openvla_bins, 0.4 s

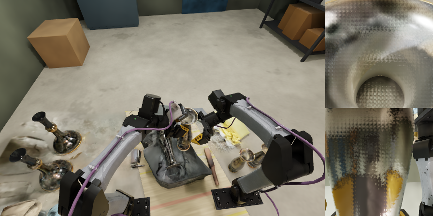R 120 101 657, -83 49 26, 24 74 -63, 91. L 93 71 631, 90 14 42, 19 74 -65, 47. Camera 1118, -3 -64 -77

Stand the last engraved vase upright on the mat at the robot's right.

120 129 128 129 129 129 254 128 128 128 128 128 128 4
